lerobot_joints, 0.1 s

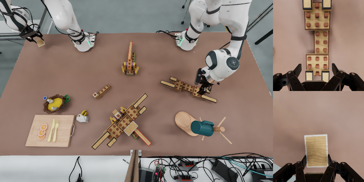R joints -84 8 -10 -148 3 156 -131, -34 -970 69, -1 1 -100, 57 -82 -2, 64. L joints -45 14 42 -138 -16 148 121, 500 521 92, 1 1 -100, -93 37 -1, 89. Camera 827 28 939, -34 -2 -94, 0 100 -2
{"right_j1.pos": -84.1, "right_j2.pos": 8.4, "right_j3.pos": -9.8, "right_j4.pos": -148.2, "right_j5.pos": 2.6, "right_j6.pos": 155.7, "right_j7.pos": -130.6, "right_grip.pos": 71, "left_j1.pos": -45.4, "left_j2.pos": 13.9, "left_j3.pos": 42.1, "left_j4.pos": -137.7, "left_j5.pos": -15.6, "left_j6.pos": 148.4, "left_j7.pos": 120.7, "left_grip.pos": 100}

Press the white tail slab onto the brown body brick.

{"right_j1.pos": -81.1, "right_j2.pos": 2.4, "right_j3.pos": -8.3, "right_j4.pos": -153.0, "right_j5.pos": 1.1, "right_j6.pos": 155.1, "right_j7.pos": -124.9, "right_grip.pos": 26, "left_j1.pos": -45.4, "left_j2.pos": 13.9, "left_j3.pos": 42.1, "left_j4.pos": -137.7, "left_j5.pos": -15.6, "left_j6.pos": 148.4, "left_j7.pos": 120.7, "left_grip.pos": 100}
